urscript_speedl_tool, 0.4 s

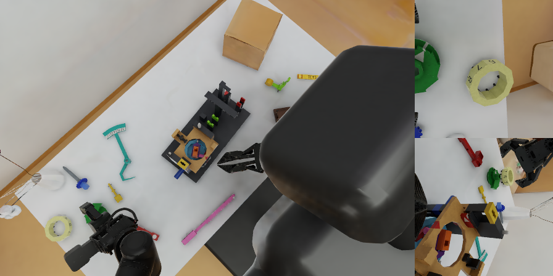R 43 909 101, -90 42 -10, -12 -1 99, 3. L -377 980 -84, -60 80 4, -45 -38 81, 95. Camera 1049, 0 98 20, 100 0 0

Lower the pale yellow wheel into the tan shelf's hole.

speedl(in_tool([0.000, 0.000, 0.000, 0.00, 0.00, 0.00]), a=5) # right
rq_move(244) # right
speedl(in_tool([0.050, 0.004, 0.028, 0.01, -0.29, -1.21]), a=5) # left
rq_move(0) # left
